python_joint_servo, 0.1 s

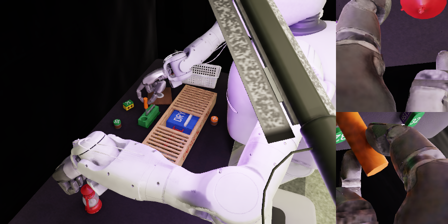R joints 87 -30 -18 86 -68 -15 -25, 515 12 116, 5 53 -85, -99 11 1, 14, tips -43 -83 196, -43 -105 196, -26 -77 96, -5 -81 91, 14 -87 80. L joints 36 -69 59 84 -111 34 -7, 483 469 148, -1 -4 -100, 91 42 -3, 60, tips -49 61 200, -48 131 199, -22 72 103, -2 75 100, 16 82 88. Camera 82 756 804, 30 -69 -66, -91 -40 1
right.servo_j([1.516, -0.523, -0.306, 1.496, -1.185, -0.258, -0.439])
right.gripper.move(0.014)
right.move_thumb(-0.043, -0.083, 0.196)
right.move_index(-0.043, -0.105, 0.196)
right.move_middle(-0.026, -0.077, 0.096)
right.move_ring(-0.005, -0.081, 0.091)
right.move_little(0.014, -0.087, 0.080)
left.servo_j([0.635, -1.202, 1.038, 1.458, -1.929, 0.600, -0.122])
left.gripper.move(0.060)
left.move_thumb(-0.049, 0.061, 0.200)
left.move_index(-0.048, 0.131, 0.199)
left.move_middle(-0.022, 0.072, 0.103)
left.move_ring(-0.002, 0.075, 0.100)
left.move_little(0.016, 0.082, 0.088)

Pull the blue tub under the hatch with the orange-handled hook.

right.servo_j([1.510, -0.519, -0.309, 1.486, -1.186, -0.263, -0.434])
right.gripper.move(0.000)
left.gripper.move(0.061)
left.move_thumb(-0.049, 0.062, 0.200)
